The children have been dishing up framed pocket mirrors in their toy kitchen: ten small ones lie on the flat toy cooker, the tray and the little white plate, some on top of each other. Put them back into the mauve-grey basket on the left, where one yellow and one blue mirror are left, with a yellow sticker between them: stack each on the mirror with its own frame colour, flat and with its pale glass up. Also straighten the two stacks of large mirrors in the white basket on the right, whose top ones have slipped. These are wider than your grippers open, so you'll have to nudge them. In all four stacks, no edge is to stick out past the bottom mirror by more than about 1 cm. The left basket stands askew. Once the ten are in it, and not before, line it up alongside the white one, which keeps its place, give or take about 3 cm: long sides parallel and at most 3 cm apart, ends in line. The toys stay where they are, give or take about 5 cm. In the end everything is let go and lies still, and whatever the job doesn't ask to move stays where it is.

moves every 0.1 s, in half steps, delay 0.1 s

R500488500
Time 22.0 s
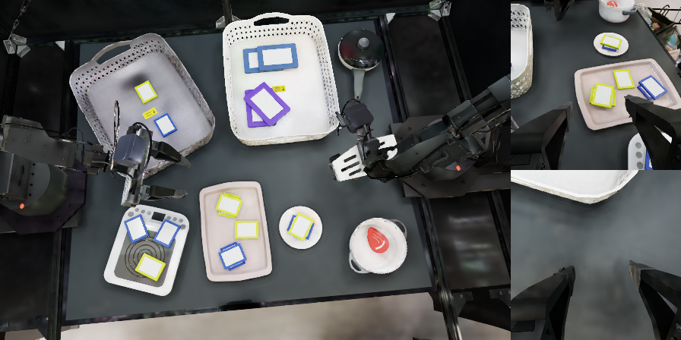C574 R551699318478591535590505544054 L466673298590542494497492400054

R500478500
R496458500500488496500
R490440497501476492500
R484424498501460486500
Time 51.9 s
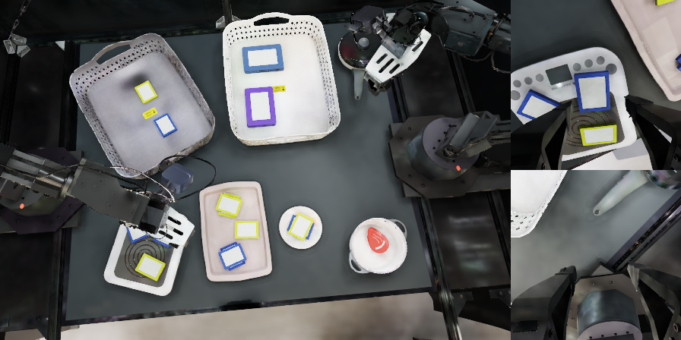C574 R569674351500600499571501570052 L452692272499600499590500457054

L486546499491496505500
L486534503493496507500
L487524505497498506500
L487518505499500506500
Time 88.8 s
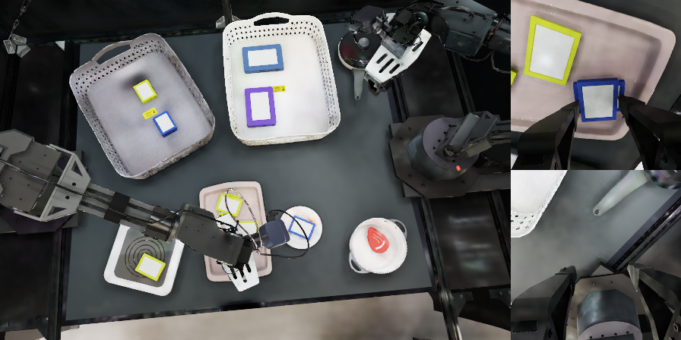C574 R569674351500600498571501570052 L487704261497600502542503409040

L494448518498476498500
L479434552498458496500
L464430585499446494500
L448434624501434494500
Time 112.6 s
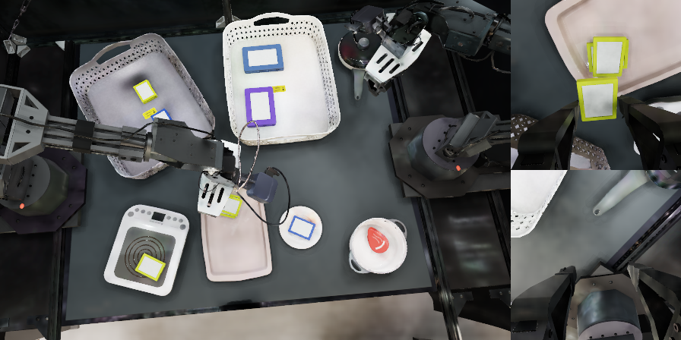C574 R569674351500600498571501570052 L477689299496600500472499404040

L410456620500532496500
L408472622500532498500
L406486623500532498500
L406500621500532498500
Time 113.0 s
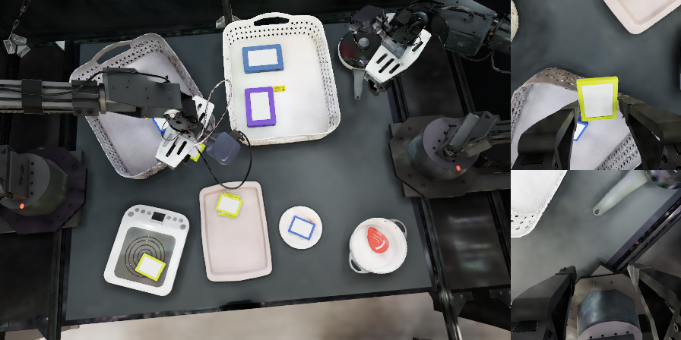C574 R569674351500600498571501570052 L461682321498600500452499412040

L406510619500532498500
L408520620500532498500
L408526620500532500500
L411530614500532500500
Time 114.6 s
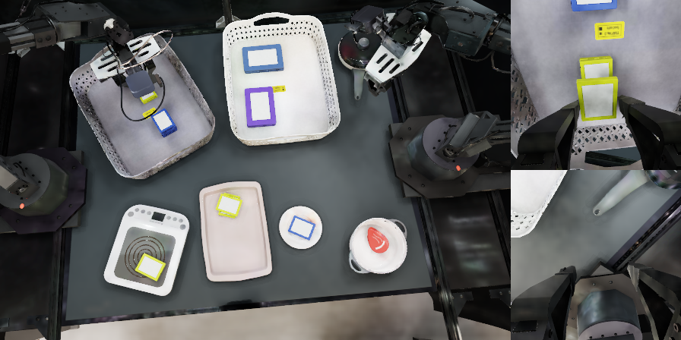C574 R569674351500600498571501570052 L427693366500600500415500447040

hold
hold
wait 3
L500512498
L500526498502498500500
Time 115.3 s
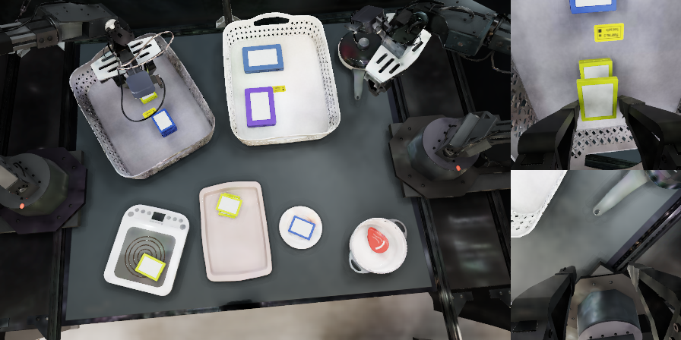C574 R569674351500600498571501570052 L427694366499600499415499447040

L500540498
L498548498504496500500
L498536498504494500500
L500522500
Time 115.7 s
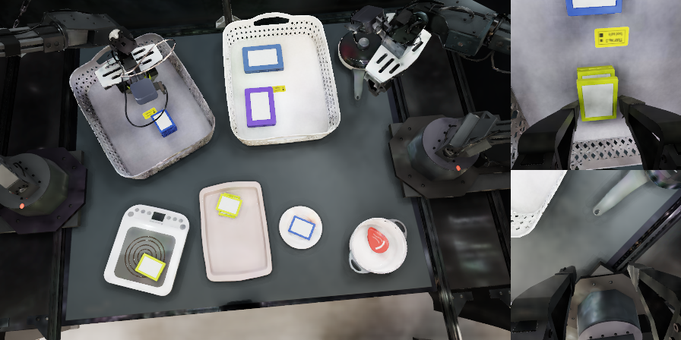C574 R569674351500600498571501570052 L427700365500600500416500446040

L502510498
L502504498
hold
hold
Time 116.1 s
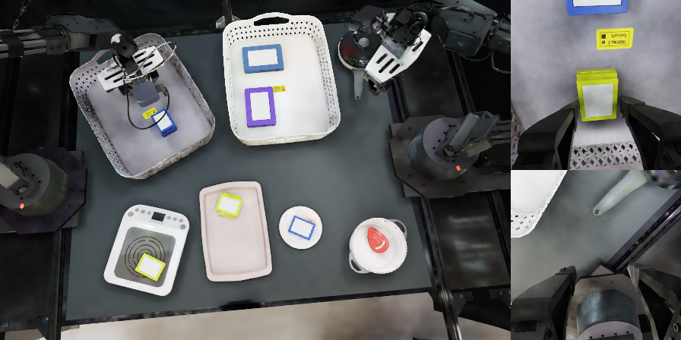C574 R569674351500600498571501570052 L427702365500600501417500445040

hold
hold
hold
hold
hold
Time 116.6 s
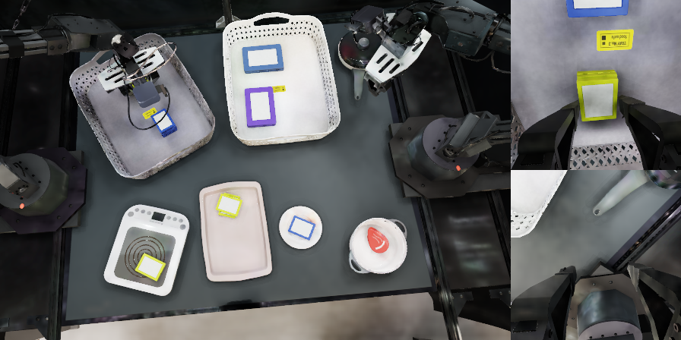C574 R569674351500600498571501570052 L427702365499600501417500445040

hold
L500500500500500500514
L500500500500500500513
L500500500500500500509
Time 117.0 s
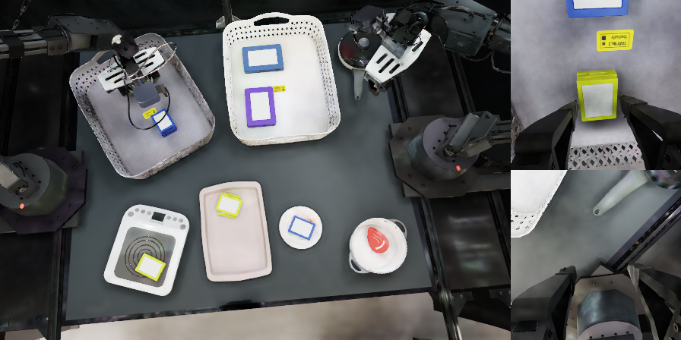C574 R569674351500600498571501570052 L427702365499600501417500445047

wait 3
L500490502
L502482504
L503464494500498500500
L507448487502494498500
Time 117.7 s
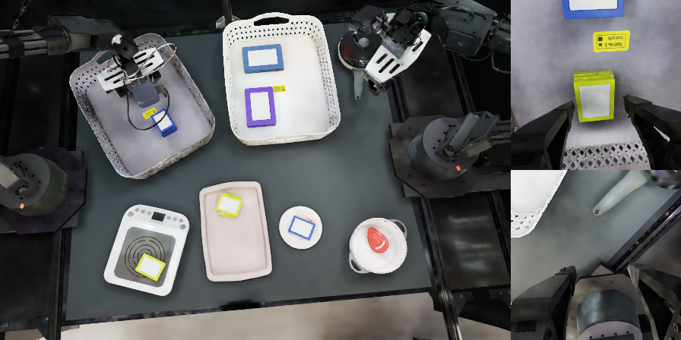C574 R569674351500600498571501570052 L426702364498600500417498445052

L515438451504490496500
L522438422504486496500
L521444386502486498500
L523448366500486498500
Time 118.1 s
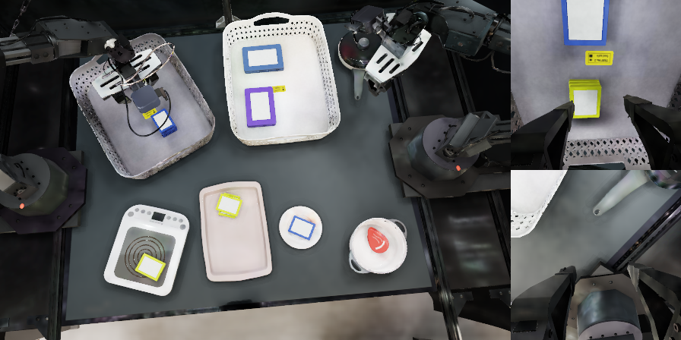C574 R569674351500600498571501570052 L428693354498600501422499438052

L522450357500484498500
L520454353500484498500
L520462351500484498500
L520468351498484498500
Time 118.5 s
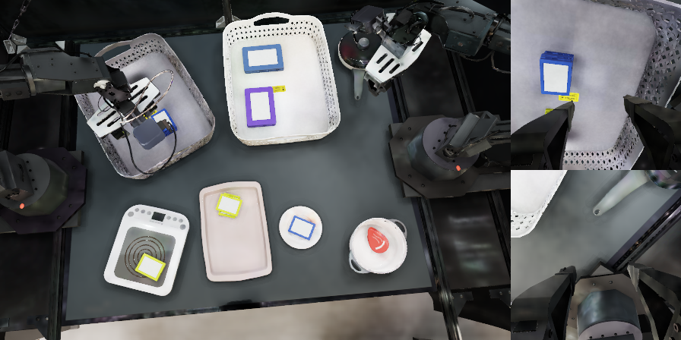C574 R569674351500600498571501570052 L432685329498600502430500429052

L521480349498486500500
L521488349498486500500
L521500347498486500500
L525508348500484498500
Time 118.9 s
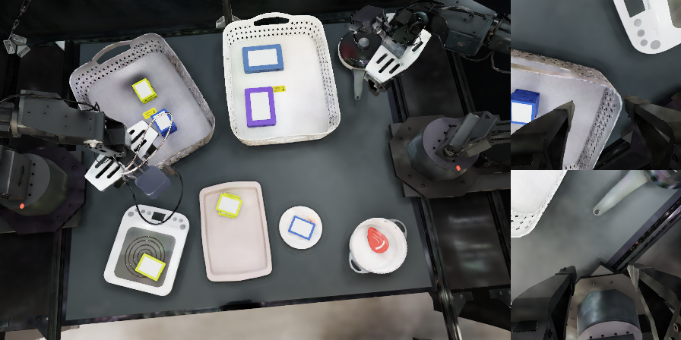C574 R569674351500600498571501570052 L436682303498600502438500421052

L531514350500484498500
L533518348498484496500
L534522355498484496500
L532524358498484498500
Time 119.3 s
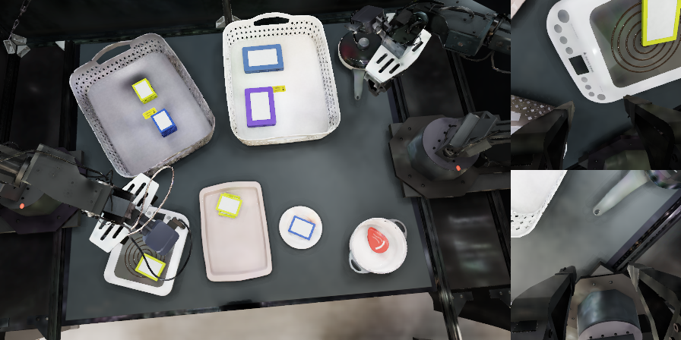C574 R569674351500600498571501570052 L439685277497600503448501414052

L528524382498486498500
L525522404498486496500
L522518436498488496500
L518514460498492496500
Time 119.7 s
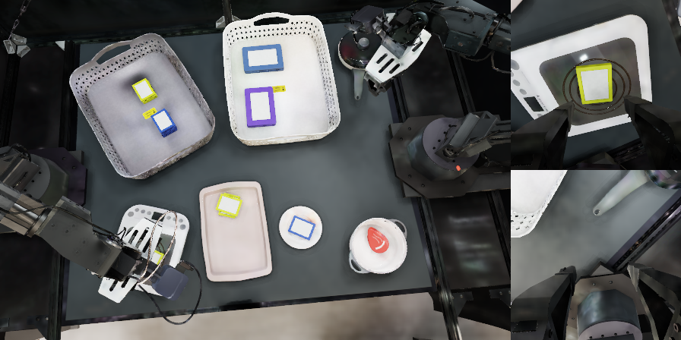C574 R569674351500600498571501570052 L441691258497600503457502410052

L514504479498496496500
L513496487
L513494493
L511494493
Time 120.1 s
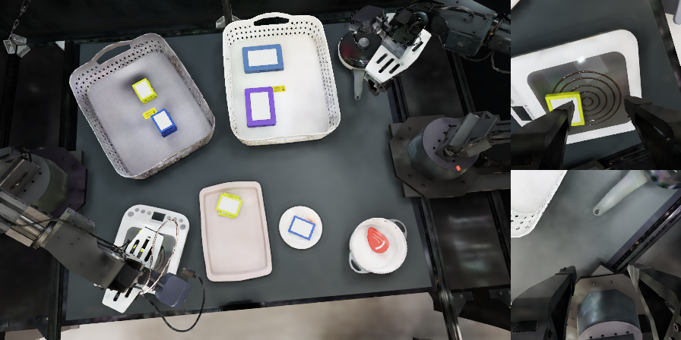C574 R569674351500600498571501570052 L442693255497600503460502409052

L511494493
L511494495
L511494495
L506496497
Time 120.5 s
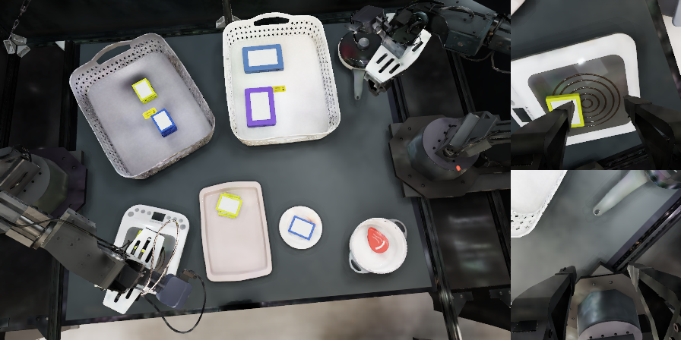C574 R569674351500600498571501570052 L443692254498600502460502409052

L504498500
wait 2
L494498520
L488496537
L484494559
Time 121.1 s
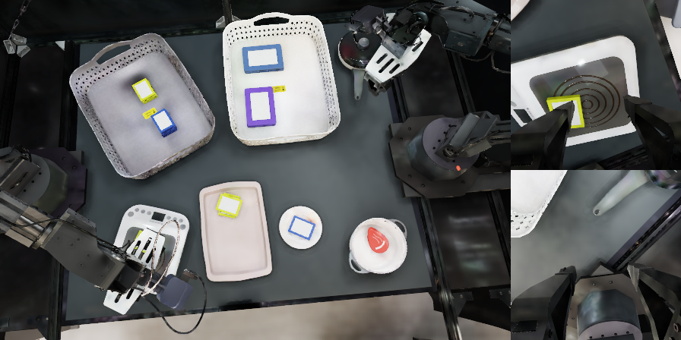C574 R569674351500600498571501570052 L443692255499600502459502409052

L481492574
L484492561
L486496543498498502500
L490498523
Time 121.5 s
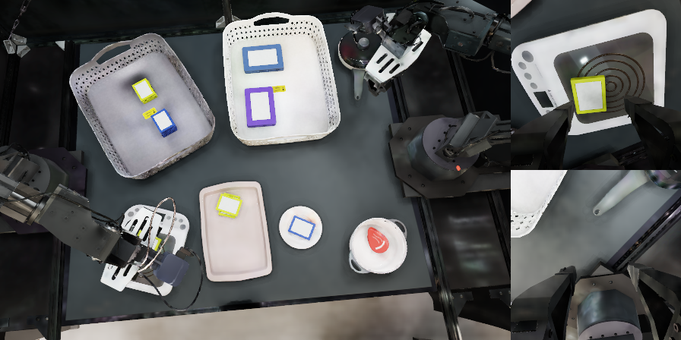C574 R569674351500600498571501570052 L441690264499600502460501409052

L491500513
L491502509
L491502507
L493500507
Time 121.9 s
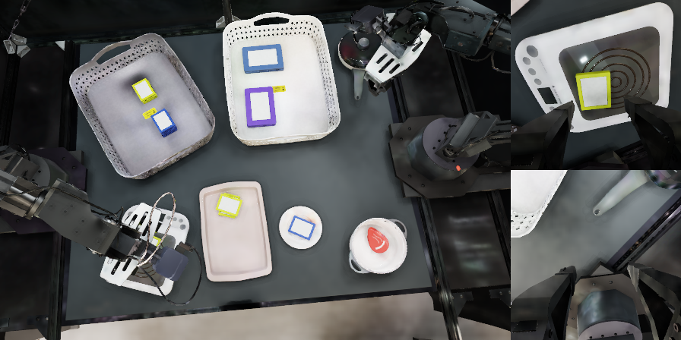C574 R569674351500600498571501570052 L441690266499600501460501409052

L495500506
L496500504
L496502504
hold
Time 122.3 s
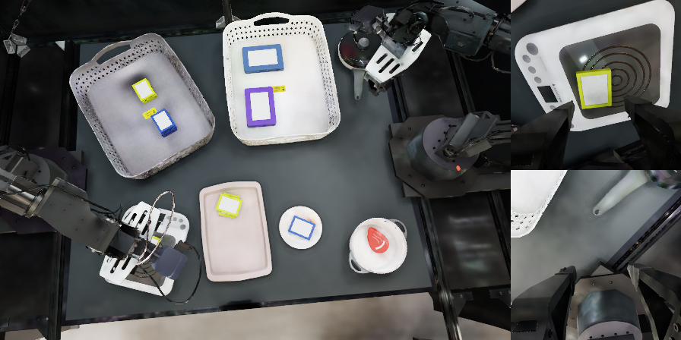C574 R569674351500600498571501570052 L440690266499600501460501408052

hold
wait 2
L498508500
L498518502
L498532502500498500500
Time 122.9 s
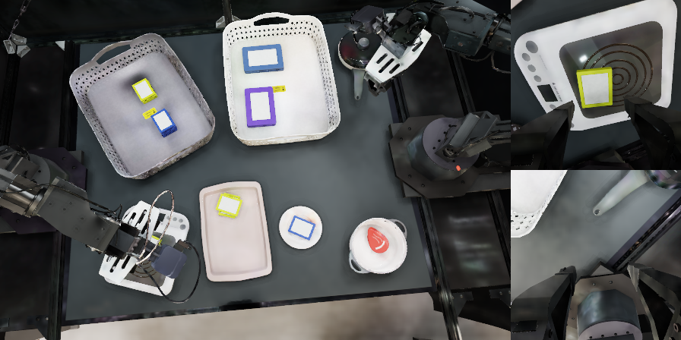C574 R569674351500600498571501570052 L440691266499600501460500408052

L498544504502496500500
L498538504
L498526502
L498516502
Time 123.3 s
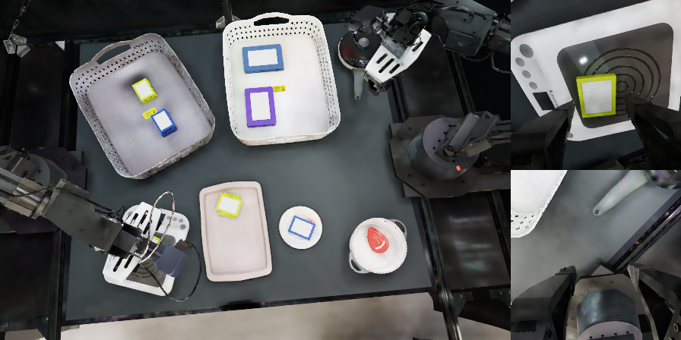C574 R569674351500600498571501570052 L440696267499600501460501408052

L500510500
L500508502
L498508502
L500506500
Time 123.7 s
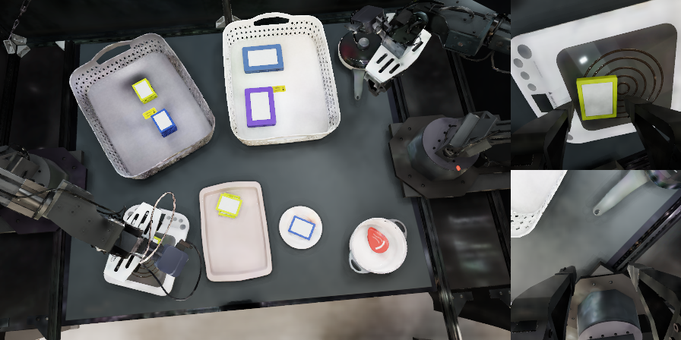C574 R569674351500600498571501570052 L440697267499600501461501408052

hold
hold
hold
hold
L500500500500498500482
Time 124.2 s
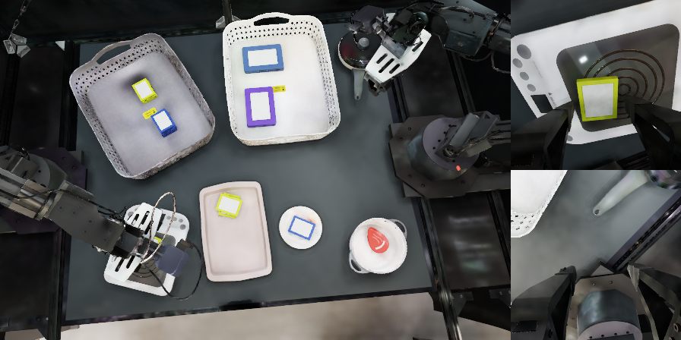C574 R569674351500600498571501570052 L440697267499600502461501408052

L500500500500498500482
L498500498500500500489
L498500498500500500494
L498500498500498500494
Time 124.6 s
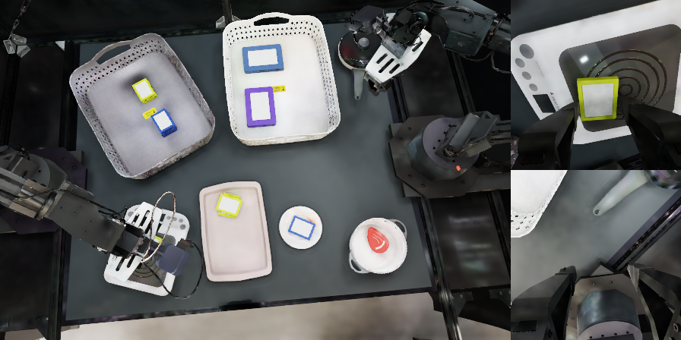C574 R569674351500600498571501570052 L440697267499600502462502408040

L498500498500500500494
L500492498500500500504
L502482496
L501464506498504500500
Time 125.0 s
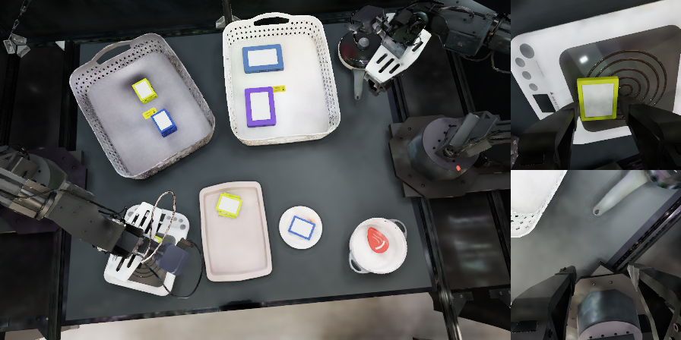C574 R569674351500600498571501570052 L440697267498600502462502407040

L502448516498508498500
L501438550498514496500
L500434584499516494500
L494440620498518496500
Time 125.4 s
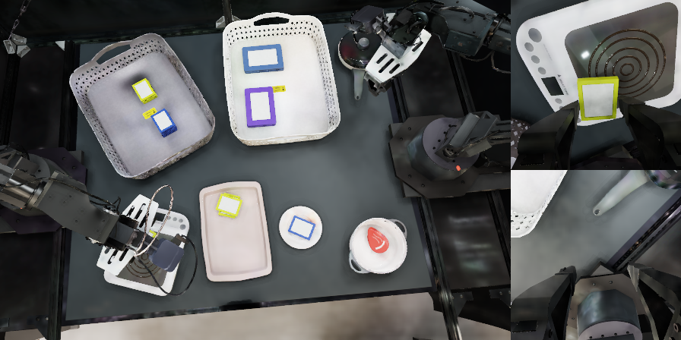C574 R569674351500600498571501570052 L438690272497600502456500410040

L486448641500518498500
L481460653500518498500
L479470655500518498500
L477484656500518498500
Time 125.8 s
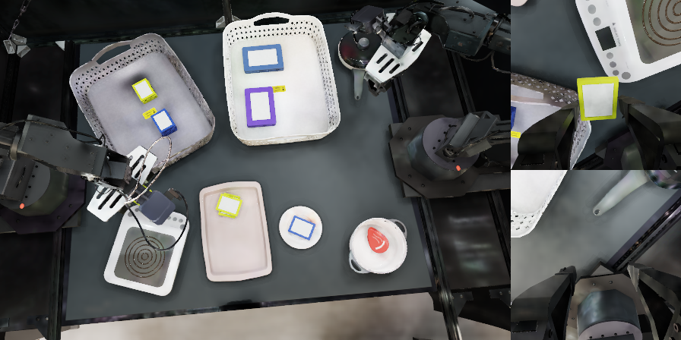C574 R569674351500600498571501570052 L436683296498600501444500417040

L477494656502520500500
L475504654502518500500
L477510654500518500500
L483514655500518498500
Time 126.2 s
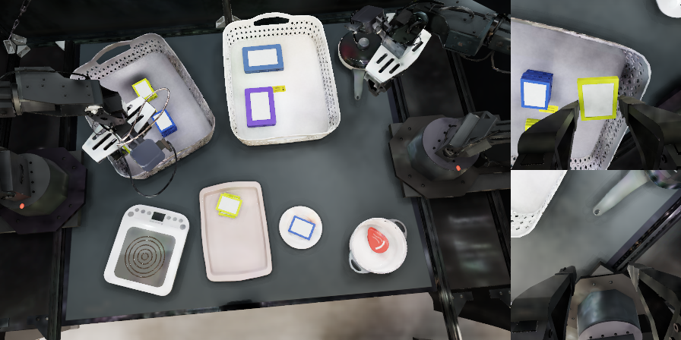C574 R569674351500600498571501570052 L432683323498600500433499426040

L485516657500518498500
L487516651502520496500
L488518646502520496500
L490518622502518496500
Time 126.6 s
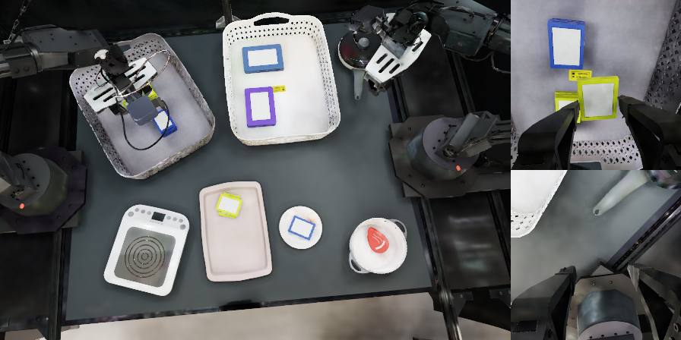C574 R569674351500600498571501570052 L428687348498600499423498436040

L492518602502516498500
L497514568502512498500
L500510544502510498500
L504502524502506498500
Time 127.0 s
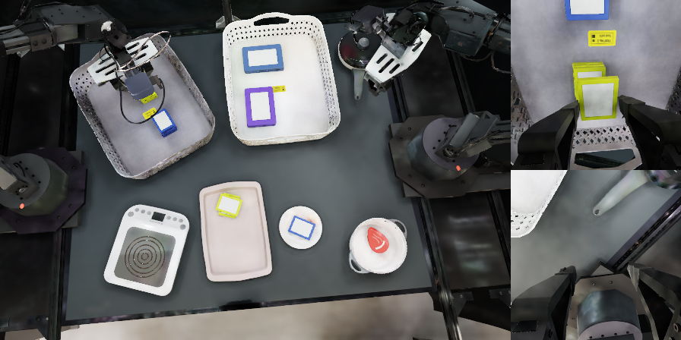C574 R569674351500600498571501570052 L426692363499600499418498443040

L503496514
L503490510
L503490508
L503490510
L503490510
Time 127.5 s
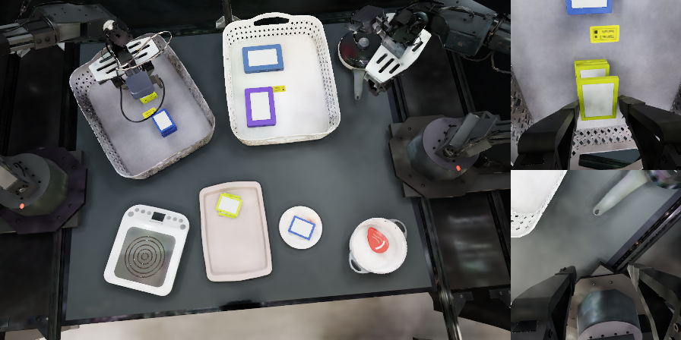C574 R569674351500600498571501570052 L426693365499600499417498445040

L501494508
L502496504
hold
hold
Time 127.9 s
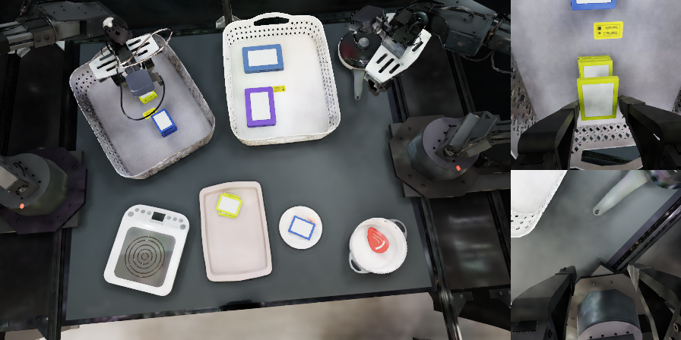C574 R569674351500600498571501570052 L427692366499600500416499445040

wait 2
L500512500
L500526498
L499544494500498502500
L495556489
L495544489
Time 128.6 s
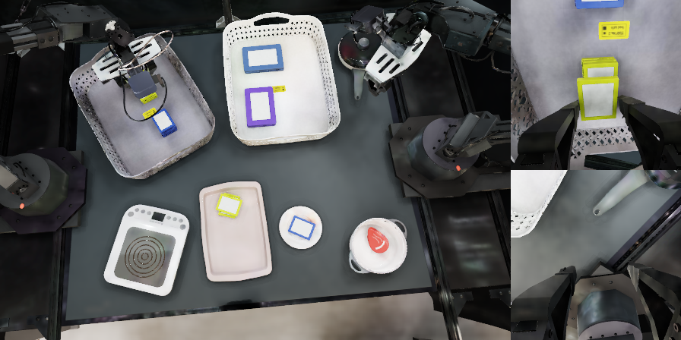C574 R569674351500600498571501570052 L427696367500600501417501445040

L495530489500498504500
L495518489
L495512489
L497510488
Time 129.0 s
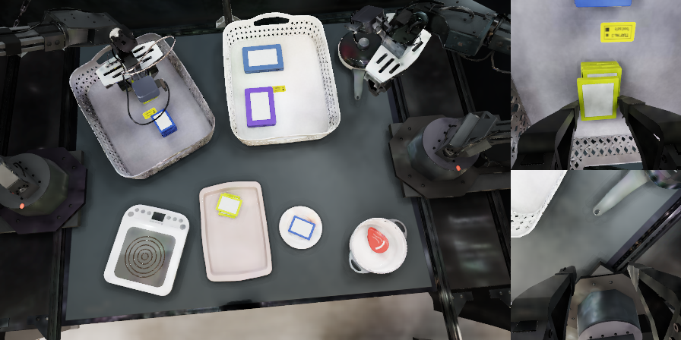C574 R569674351500600498571501570052 L427699367499600502417500444040

L497508488
L499508490
L500504496
hold
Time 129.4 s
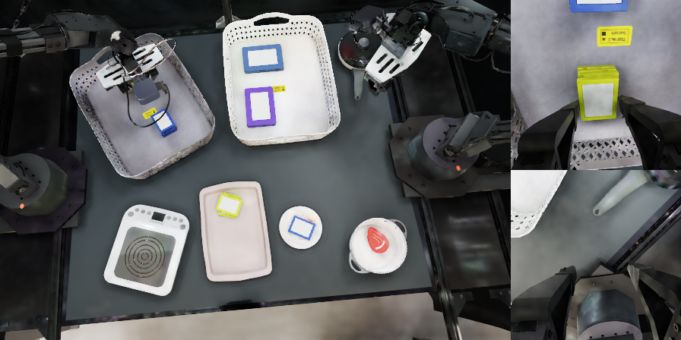C574 R569674351500600498571501570052 L427700366498600501417499444040

hold
hold
L498500498500500500514
L500500500500500500513
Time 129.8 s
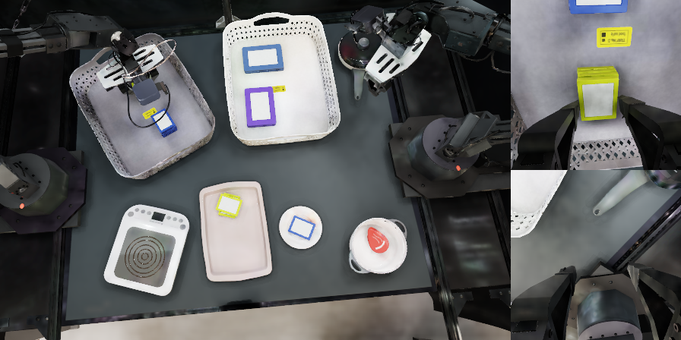C574 R569674351500600498571501570052 L427700365498600501417499444042

L500500500500500500509
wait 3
L502490502
L502482504
L512464497500496498500
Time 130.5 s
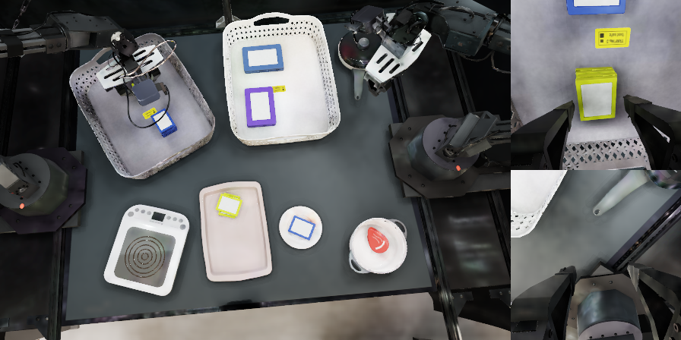C574 R569674351500600498571501570052 L426700365498600500417498444052

L523448490502494496500
L554438465503492494500
L578438445503488492500
L604440420501488490500
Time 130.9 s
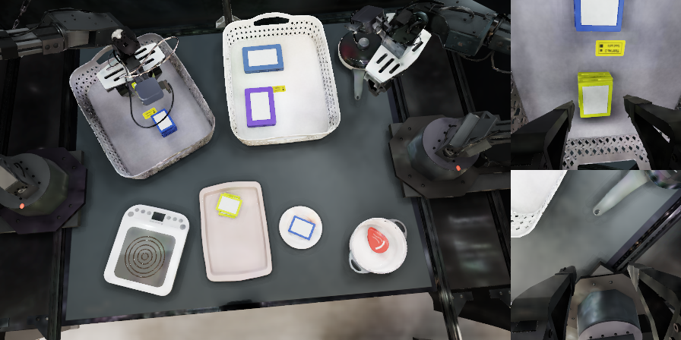C574 R569674351500600498571501570052 L431694360497600499421497439052

L617442409501488490500
L624444402501486490500
L626446400501486492500
L628458398499486492500
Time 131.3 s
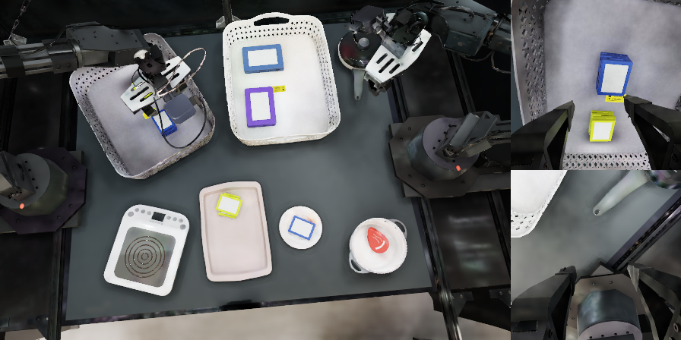C574 R569674351500600498571501570052 L450686344501600499427500432052

L628468398499486492500
L629482396499486492500
L631492396499486492500
L631504394497486492500
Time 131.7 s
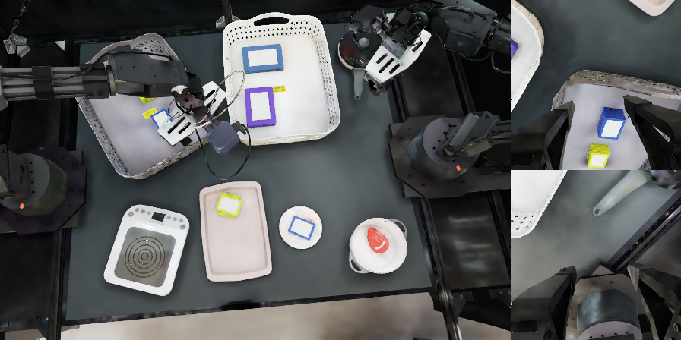C574 R569674351500600498571501570052 L471683325503600499435501424052

L631510394497486492500
L631514394497486492500
L631516394497486490500
L631518394497486490500
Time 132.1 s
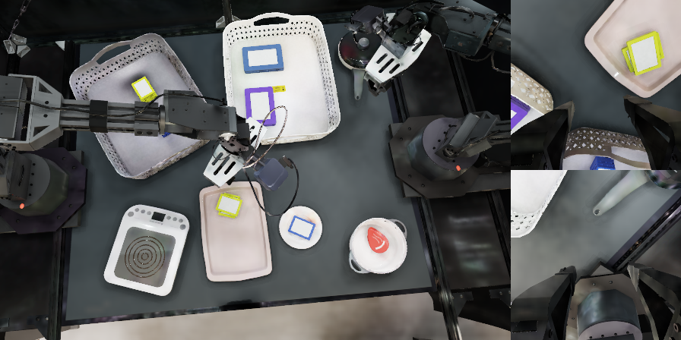C574 R569674351500600498571501570052 L492687307505600498443501418052

L629518394497486490500
L625516396497486490500
L620512401497486490500
L602510418495488487500
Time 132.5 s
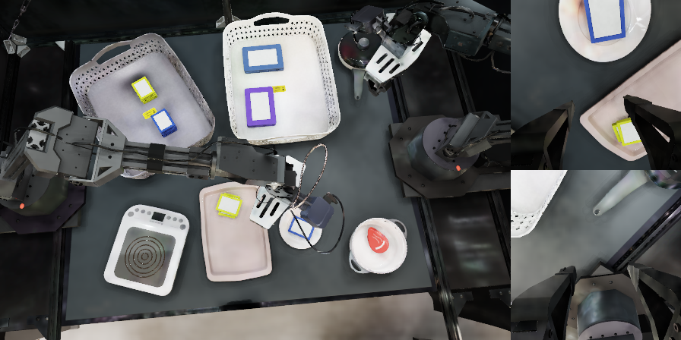C574 R569674351500600498571501570052 L513695288507600498451501413052

L583508434496488483500
L558498459496490483500
L541492476497492486500
L527480489497496488500
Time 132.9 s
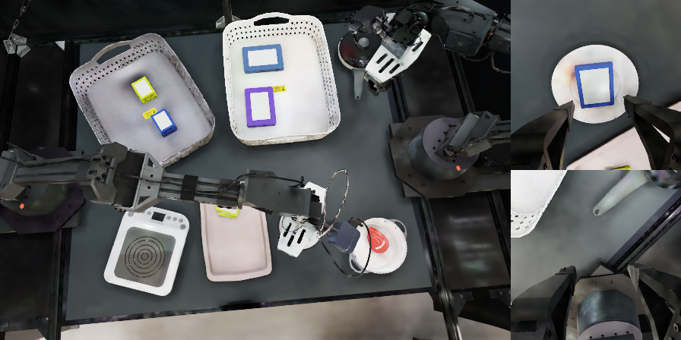C574 R569674351500600498571501570052 L525701278511599497458502409052

L518474496499498490500
L514470499499500492500
L512470499499500492500
L514470499499500492500
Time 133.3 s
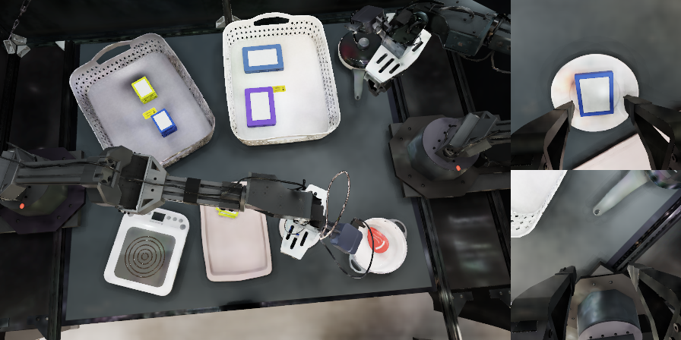C574 R569674351500600498571501570052 L526702277513599497459502409052

L512470499499500492500
L510474501499500494500
L506480501
L506480501
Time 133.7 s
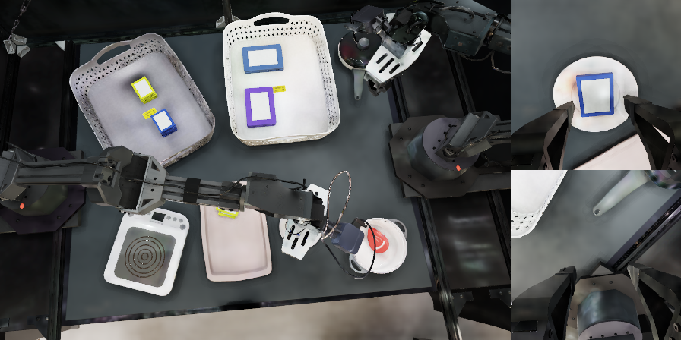C574 R569674351500600498571501570052 L527701277514599496459502409052

L506482501
L504486502
L502492502
L500494502
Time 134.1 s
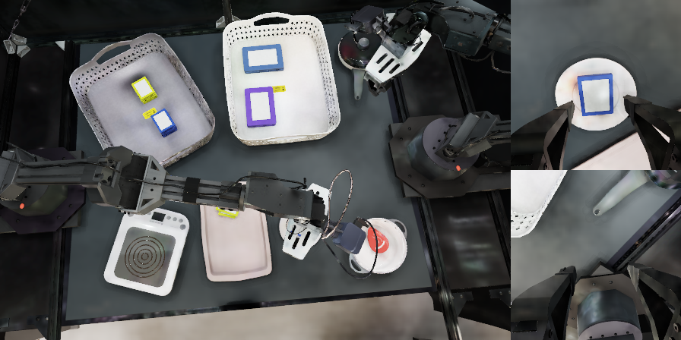C574 R569674351500600498571501570052 L528699277516599496459503409052

hold
hold
L498504500
L498504500
